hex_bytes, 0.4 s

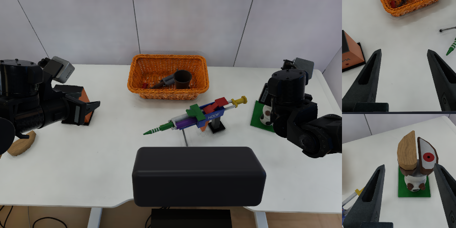R 296 455 424, 33 37 87, 93 2 -36, 59. L -207 436 365, 36 58 73, 90 0 -44, 58. Camera 694, 0 80 59, 100 0 0

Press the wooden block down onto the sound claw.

done
